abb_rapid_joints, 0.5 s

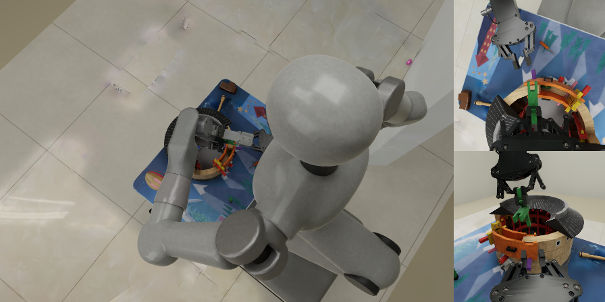R joints -23 31 -40 -67 15 -56 4, 233 -111 129, 75 65 -8, 65 -76 0, 19. L joints -47 20 78 -90 23 -3 -74, 292 -43 195, -17 -31 -93, -45 87 -21, 6. Camera 14 285 1431, 19 -23 -95, -78 -63 0
T_ROB_R: MoveAbsJ [-23.1,31.1,-39.5,-66.9,15.1,-55.6,4.1], vmax, fine, tool0;
T_ROB_R: g_MoveTo 19.1;
T_ROB_L: MoveAbsJ [-46.6,19.8,77.6,-90.2,23.5,-3.0,-73.7], vmax, fine, tool0;
T_ROB_L: g_MoveTo 6.3;

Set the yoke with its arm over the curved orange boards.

T_ROB_R: MoveAbsJ [-23.1,31.0,-39.5,-66.7,15.0,-55.9,4.0], vmax, fine, tool0;
T_ROB_L: MoveAbsJ [-52.1,8.2,86.8,-74.0,18.7,6.6,-75.4], vmax, fine, tool0;
T_ROB_L: g_MoveTo 0.0;
